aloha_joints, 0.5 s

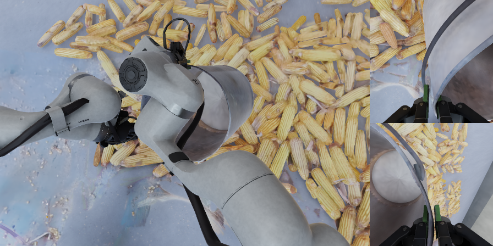R joints 43 14 -7 -86 -41 122 -40, 664 11 597, 67 -23 -71, 74 15 66, 8. L joints 60 43 -89 -110 -161 214 141, 518 109 409, 32 -63 -71, 11 -72 69, 9. Camera 75 -60 1332, 47 6 -88, 12 -99 0
[1.050, 0.747, -1.547, -1.923, -2.803, 3.736, 2.462, 0.10, 0.750, 0.240, -0.127, -1.509, -0.714, 2.131, -0.690, 0.09]

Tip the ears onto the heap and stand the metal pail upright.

[1.020, 0.764, -1.511, -1.861, -2.885, 3.741, 2.503, 0.00, 0.748, 0.214, -0.115, -1.487, -0.697, 2.155, -0.686, 0.01]
